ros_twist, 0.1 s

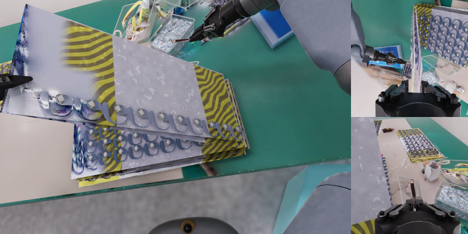R 626 -196 226, 17 77 -62, 98 -22 0, 6. L 369 89 484, 52 -57 -64, -3 73 -68, 23. Camera 121 -213 763, 43 15 -89, -9 -97 -21

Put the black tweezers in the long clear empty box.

right_twist: {linear: {x: 0.131, y: 0.154, z: -0.168}, angular: {x: -0.23, y: 0.09, z: 0.10}}
right_gripper: {position: 0.000}
left_twist: {linear: {x: 0.000, y: 0.000, z: 0.000}, angular: {x: 0.00, y: 0.00, z: 0.00}}
left_gripper: {position: 0.000}
